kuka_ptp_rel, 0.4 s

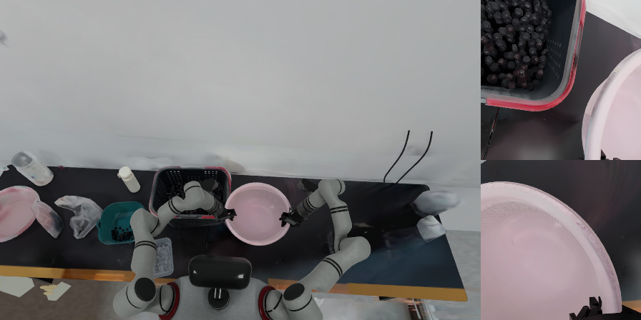R joints 49 67 -99 -63 -85 -107 215, 336 -244 252, -11 39 -91, -28 -89 -35, 5. L joints -70 -97 98 86 112 101 -259, 349 -8 259, 10 -36 -93, 22 -90 37, 5. Camera -106 -46 1434, 54 0 -84, 4 -100 2

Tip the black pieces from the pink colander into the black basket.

R: PTP_REL {A1 -4.89, A2 0.03, A3 0.58, A4 -3.12, A5 0.18, A6 1.49, A7 0.95}
R: GRIP(0.0)
L: PTP_REL {A1 0.16, A2 -2.13, A3 1.62, A4 -2.54, A5 0.76, A6 -2.09, A7 2.62}
L: GRIP(0.0)
